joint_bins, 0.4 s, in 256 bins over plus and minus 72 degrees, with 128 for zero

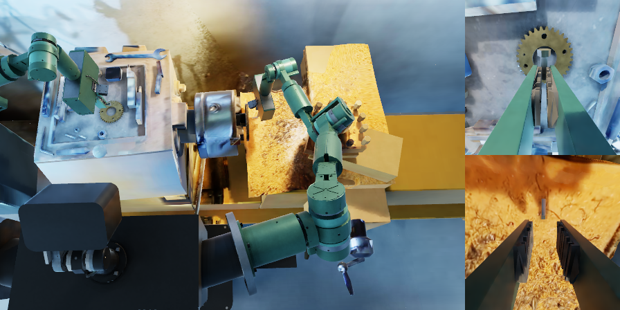R joints -45 64 54 -44 45 77 -83, 549 -359 27, 2 3 -100, 98 18 3, 22. L joints -1 74 -18 -83 -90 103 7, 430 161 350, 0 -9 -100, -100 0 0, 6. Camera -82 -213 1308, 33 -2 -94, -3 -100 1

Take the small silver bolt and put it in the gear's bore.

128 130 128 132 127 126 126 70 128 128 128 128 128 128 128 0
